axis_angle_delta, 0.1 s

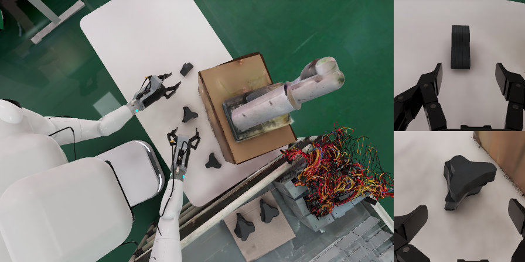R 390 84 87, 44 70 -57, 84 -54 -1, 89. L 435 339 66, 85 31 -43, 37 -92 8, 62. Camera 390 -27 1220, 3 7 -100, 92 -40 0

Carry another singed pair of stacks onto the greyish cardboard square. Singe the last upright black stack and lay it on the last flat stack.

right position: 0.0 0.0 0.0; rotation: 0.20 0.58 -0.79 0.1; gripper: 8.8
left position: 0.7 0.9 -0.7; rotation: 0.56 0.79 0.27 5.5; gripper: 6.3
